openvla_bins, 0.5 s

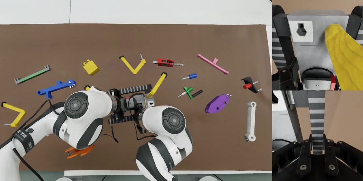R -1 135 695, -29 15 95, 15 98 -11, 25. L -67 71 690, 25 10 96, -18 -97 15, 69. Camera 748, 0 -11 -99

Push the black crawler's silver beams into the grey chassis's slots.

128 128 128 128 128 127 1 127 128 129 128 128 129 83
